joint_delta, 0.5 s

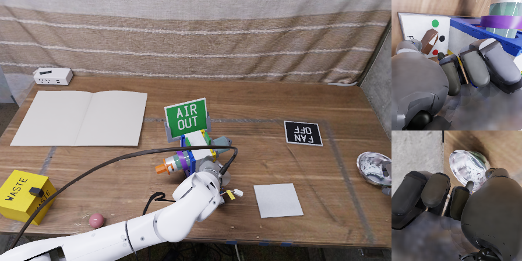R joints -98 -66 19 -95 -38 -12 -2, 476 -593 85, 34 -14 -93, -86 35 -37, 29, tips -13 -148 235, -11 -181 235, 4 -138 136, 28 -137 128, 36 -151 114. L joints 26 22 73 -112 89 27 -64, 459 -64 59, 9 31 -95, 96 -27 0, 35, tips -55 147 221, -54 190 223, -24 140 124, -1 144 121, 16 150 113. Camera 27 -1 824, 66 -2 -75, -1 -100 1

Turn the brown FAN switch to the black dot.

R500498500500501500499499 L510507499516492501530499i500500500
